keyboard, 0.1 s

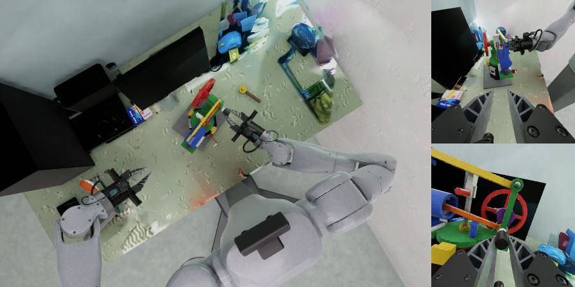R 44 1003 162, -78 1 62, 60 -23 76, 17. L -230 905 -56, 61 58 55, 67 -1 -74, 22. Camera 1154, 0 100 4, 100 0 0

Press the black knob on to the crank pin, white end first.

R> d1 f1 s1 x17
